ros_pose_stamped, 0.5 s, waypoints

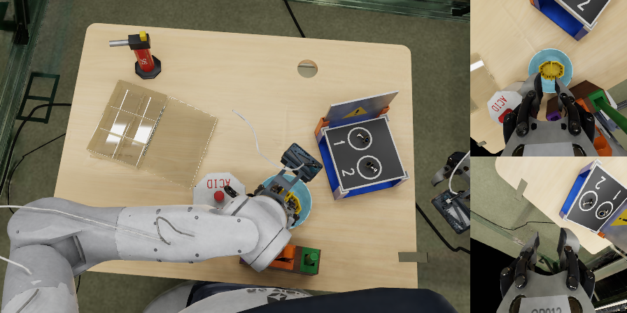R 357 -328 171, -8 23 -97, 75 66 10, 36. L 325 -29 107, 42 -26 -87, -58 -81 -4, 23. Camera 125 50 1030, 29 2 -96, 8 -100 0
right_pose: {position: {x: 0.3570, y: -0.3280, z: 0.1713}, orientation: {x: -0.403, y: -0.907, z: -0.089, w: 0.081}}
right_gripper: {position: 0.0357}
left_pose: {position: {x: 0.3247, y: -0.0287, z: 0.1070}, orientation: {x: 0.919, y: -0.299, z: 0.249, w: 0.062}}
left_gripper: {position: 0.0226}

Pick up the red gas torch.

right_gripper: {position: 0.0364}
left_pose: {position: {x: 0.3692, y: 0.0287, z: 0.1221}, orientation: {x: 0.915, y: -0.243, z: 0.321, w: 0.039}}
left_gripper: {position: 0.0311}
